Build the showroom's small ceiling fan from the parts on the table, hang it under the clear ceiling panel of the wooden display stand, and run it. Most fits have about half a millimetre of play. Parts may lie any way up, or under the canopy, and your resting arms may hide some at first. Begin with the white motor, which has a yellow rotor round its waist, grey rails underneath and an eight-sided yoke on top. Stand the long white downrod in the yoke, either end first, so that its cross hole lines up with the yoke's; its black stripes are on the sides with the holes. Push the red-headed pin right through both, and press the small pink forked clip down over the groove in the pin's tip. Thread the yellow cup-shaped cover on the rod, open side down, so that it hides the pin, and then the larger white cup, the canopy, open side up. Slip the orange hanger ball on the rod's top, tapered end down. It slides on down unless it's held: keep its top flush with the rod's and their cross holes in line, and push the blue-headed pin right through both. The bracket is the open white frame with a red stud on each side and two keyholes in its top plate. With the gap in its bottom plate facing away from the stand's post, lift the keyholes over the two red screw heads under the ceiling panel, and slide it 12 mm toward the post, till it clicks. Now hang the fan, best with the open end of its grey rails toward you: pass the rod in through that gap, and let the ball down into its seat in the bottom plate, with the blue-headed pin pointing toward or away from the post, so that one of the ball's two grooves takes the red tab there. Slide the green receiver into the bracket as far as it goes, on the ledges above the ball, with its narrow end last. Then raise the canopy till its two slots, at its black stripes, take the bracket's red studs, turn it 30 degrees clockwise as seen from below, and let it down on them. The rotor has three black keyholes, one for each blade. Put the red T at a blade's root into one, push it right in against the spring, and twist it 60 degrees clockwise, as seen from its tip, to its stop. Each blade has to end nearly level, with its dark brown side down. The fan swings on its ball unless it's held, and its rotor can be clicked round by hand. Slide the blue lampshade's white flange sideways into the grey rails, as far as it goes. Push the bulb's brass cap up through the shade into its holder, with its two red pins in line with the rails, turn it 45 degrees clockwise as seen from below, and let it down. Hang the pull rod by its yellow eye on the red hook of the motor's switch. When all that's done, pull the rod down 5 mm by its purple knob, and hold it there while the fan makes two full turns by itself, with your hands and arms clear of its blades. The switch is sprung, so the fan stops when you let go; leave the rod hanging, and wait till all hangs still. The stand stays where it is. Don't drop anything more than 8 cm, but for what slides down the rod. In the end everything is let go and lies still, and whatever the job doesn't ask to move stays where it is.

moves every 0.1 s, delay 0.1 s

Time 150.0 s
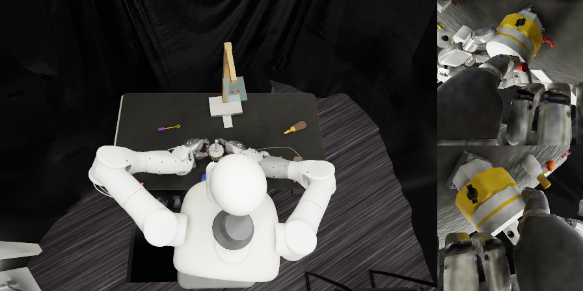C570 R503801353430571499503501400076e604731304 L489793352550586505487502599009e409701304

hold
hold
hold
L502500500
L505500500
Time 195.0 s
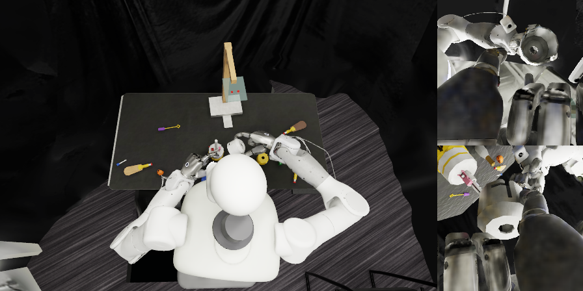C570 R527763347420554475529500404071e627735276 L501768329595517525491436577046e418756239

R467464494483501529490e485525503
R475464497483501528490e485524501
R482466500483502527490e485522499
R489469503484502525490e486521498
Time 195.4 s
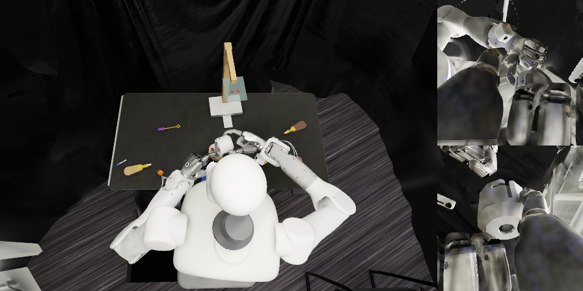C570 R514748344405507468531486406071e620746277 L501768329595517525491436577046e418756239

R494474505486502522490e487519497
R498479506487502519490e488516497
R501484506489501515490e491513496
R501489505493501511490e493509497
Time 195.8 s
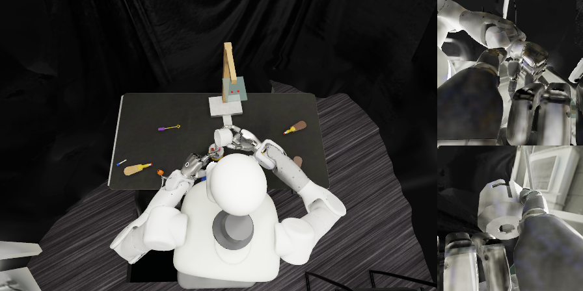C570 R511737346408470473534476409071e615753276 L501768329595517525491436577046e418756239

R501494502496501506490e496505498
R501498501e499502499
hold
hold
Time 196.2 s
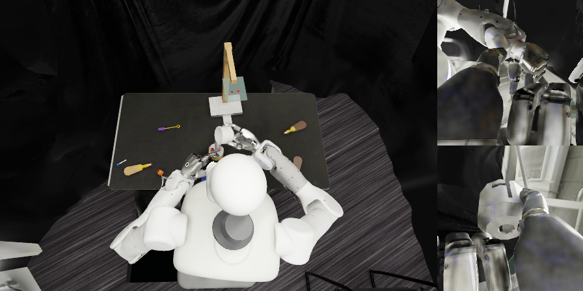C570 R511735347411462476535473410071e613755275 L501768329595517525491436577046e418756239

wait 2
L500500501501500501540
L499499502501500501540
L499499502500500500521
L500500501500500500507e494496506
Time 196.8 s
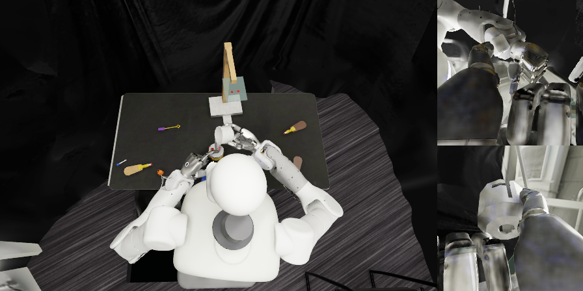C570 R511735347411462476535473410071e613755275 L501768329595517525491436576085e418756239

Le494496506
hold
hold
hold
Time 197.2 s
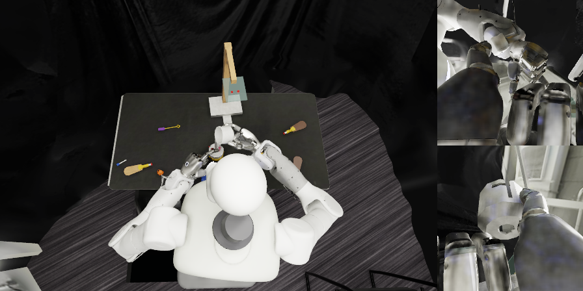C570 R511735347411462476535473410071e613755275 L501768329595517525491436576089e416755241

L486486520506496502500e492495512
L456448562520489505500e478485536
L437410583530484505500e470474550
L451416559525487503500e476475538
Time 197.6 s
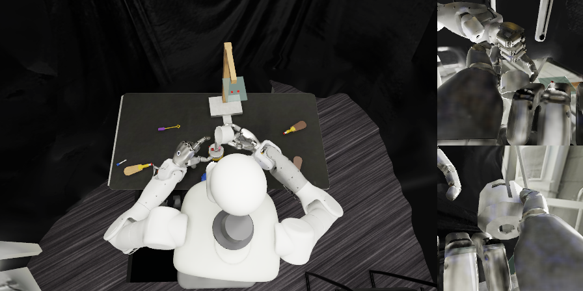C570 R511735347411462476535473410071e613755275 L488752347591515540487422561089e411752249

L480462522511495502500e490487516
L497494503
hold
hold
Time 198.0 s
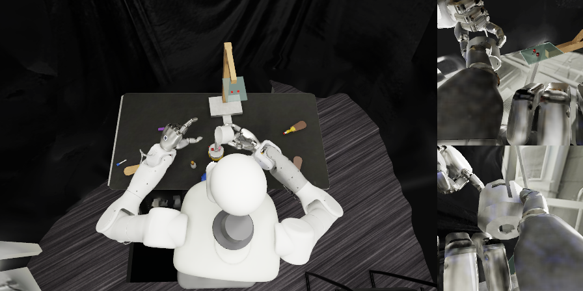C570 R511735347411462476535473410071e613755275 L479737357587511549485413546089e405745258

hold
L507494498501503502500e496494507
L522482492504511509500e487480521
L533473485506517517500e480463532
L530474480507518521500e478451531
L518483481506513520500e482452522
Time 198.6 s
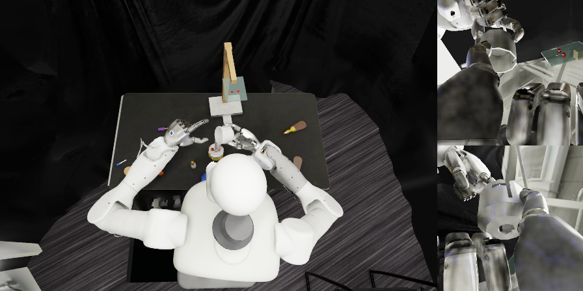C570 R511735347411462476535473410071e613755275 L489729352591525533510410542089e400736266

L507491488504507514500e489467510
L501497497501502506500e496487503
hold
hold
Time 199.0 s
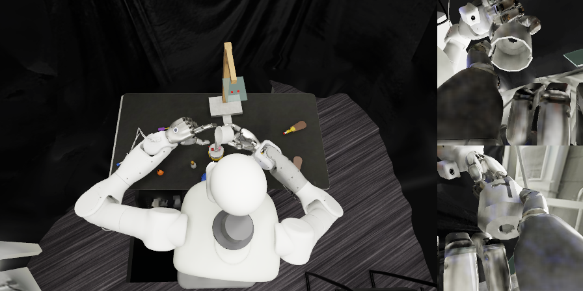C570 R511735347411462476535473410071e613755275 L493725348589539525528411537089e395724271

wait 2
L504501500
L508503500
L506503500
L506502500
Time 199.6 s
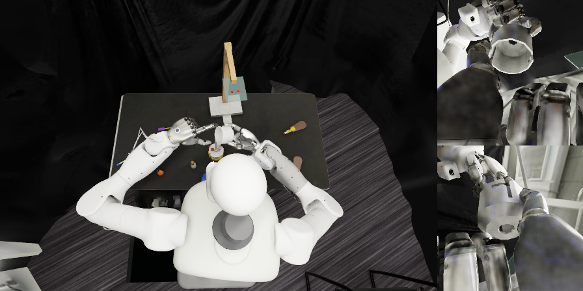C570 R511735347411462476535473410071e613755275 L495726348589539525528411537089e396725271

L507503500
L506503500
L504502500e500497505
L503501500e500496505
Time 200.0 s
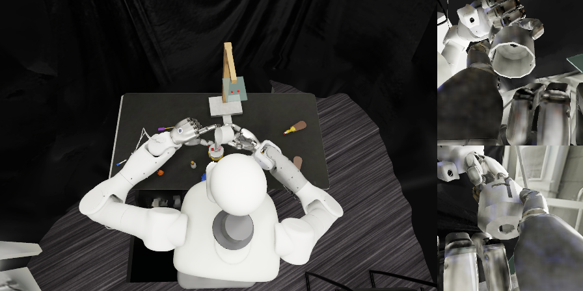C570 R511735347411462476535473410071e613755275 L497727348589539525528411537089e397727272

L504501501
L505502500
L504502500
L503502500
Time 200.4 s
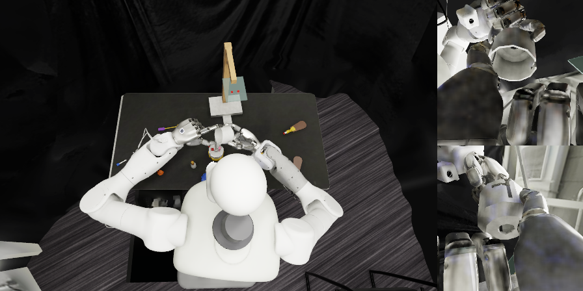C570 R511735347411462476535473410071e613755275 L499728348589539525528411537089e397727273

L503502500
L504502500
L504502500e500497505
L504502500e500496505
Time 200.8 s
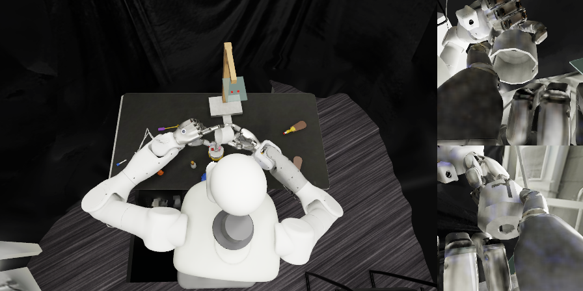C570 R511735347411462476535473410071e613755275 L500729348589539525528411537089e398728274

L503501501
L502501501
L503501500500501500494
L504502500500501500494
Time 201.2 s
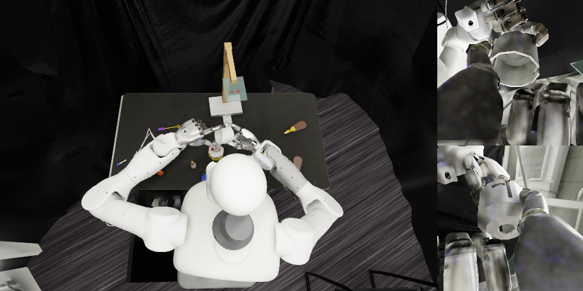C570 R511735347411462476535473410071e613755275 L502729348589539525528411537089e398727275

L503502500501500500490
L502501500500500500492
L501500500500500500460
L500500500500500500460e499496502
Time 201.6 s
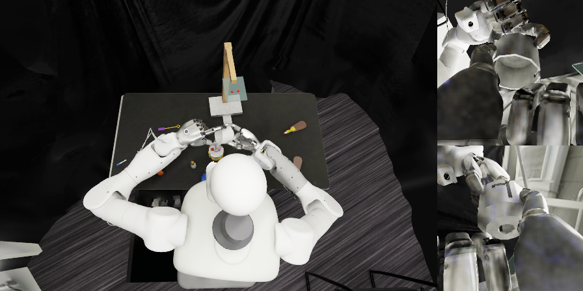C570 R512735347411462476535473410071e613755275 L503730348589539525529411536073e399728276

L500500500500500500460e499495502
L500500500500500500460
L500500500500500500460
hold
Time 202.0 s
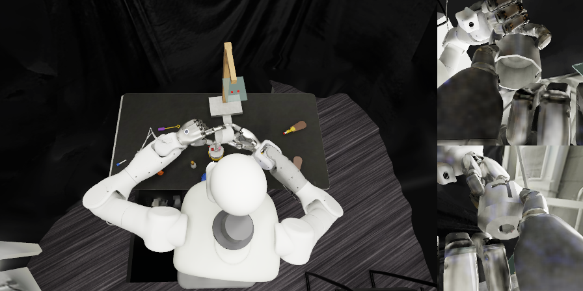C570 R512735347411462477535473410071e613755275 L503730348589539525529412537070e399727276

hold
hold
hold
hold
R500500500500500500523
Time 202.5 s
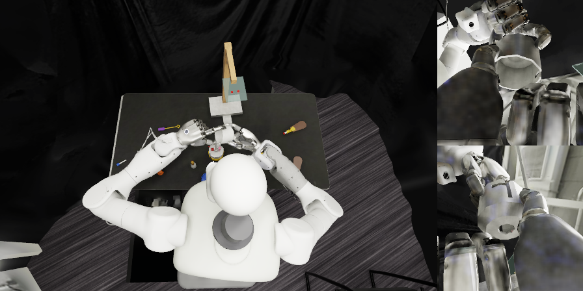C570 R512735347411462477535473410071e613755275 L503730348589539525529412537070e399727276

R500500500500500500523
R500500500500500500517
hold
hold
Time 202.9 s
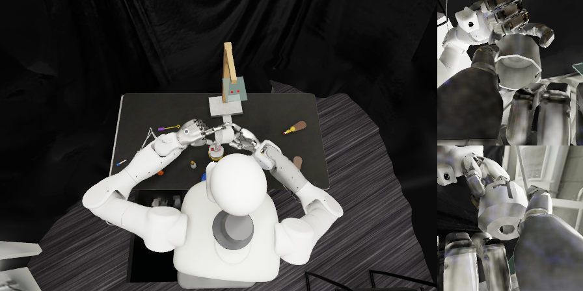C570 R512735347411462476535473410087e613755275 L503730348589539525529411536070e399727277

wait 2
R503503500
R506506500
R506506500
R506505500
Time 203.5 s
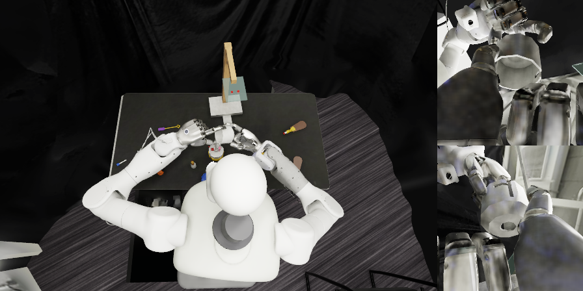C570 R513737347411462476535473410087e614755274 L503730348589539525529411537070e399727277

R506505500
R505505500
R503503500
R503503500
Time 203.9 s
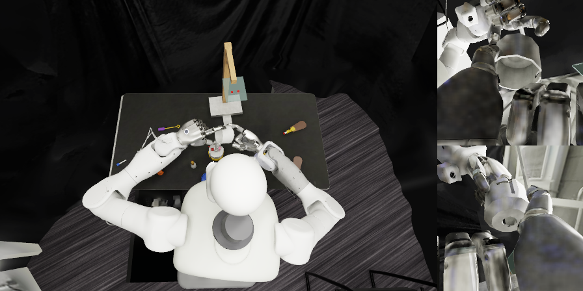C570 R515739347411462476535473410087e615755273 L503730348589539525529411537070e399727277

R504503499
R504503499
R503503500
R503503500
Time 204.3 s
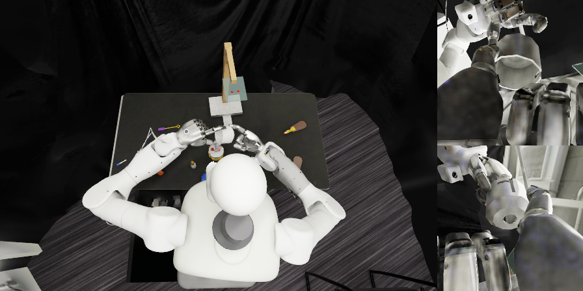C570 R516740347411462476535473410087e615755273 L503730348589539525529411537070e399727277

R503502500
R503502500
R503503500
R503503500
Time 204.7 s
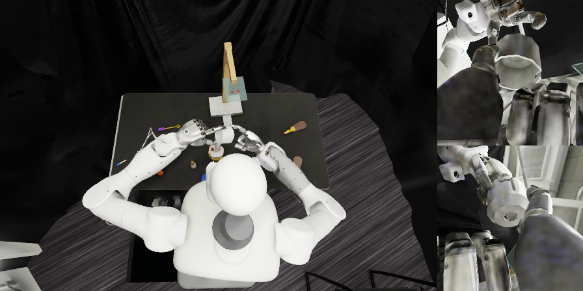C570 R518741347411462476535473410087e616755272 L503730348589539525529411537070e399727277

R503502500
R503502499
R503503499
R502502500
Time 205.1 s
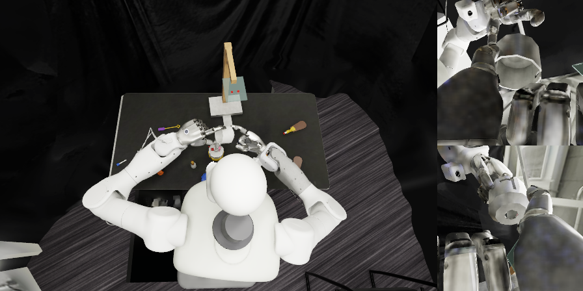C570 R519743347411462476535473410087e616755272 L503730348589539525529411537070e399727277

hold
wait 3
L498492519495494499490e501497506
L492479553484484499490e503490517
L490478555483484500490e504488518
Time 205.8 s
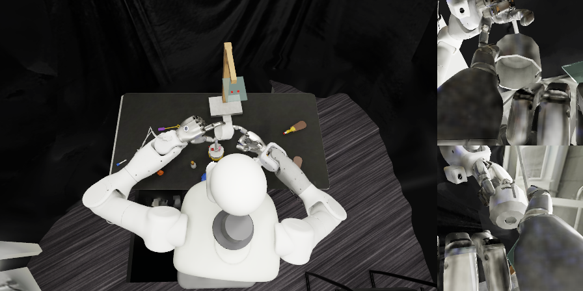C570 R519743347411462476535473410087e616755271 L501727356587540529524415546070e399726278

L495489524493493500490e502494508
L500497503
hold
hold
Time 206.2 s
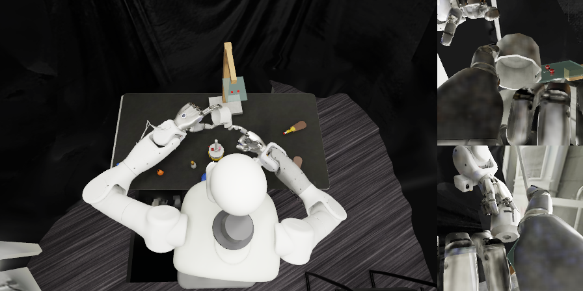C570 R519743347411462476535473410087e616755271 L499723365584543533519420557070e399724282

hold
L501502501499500501490e500499501
L502506505495499503490e501498504
L503512510491498506490e503495508
L504517513488497510490e504492512
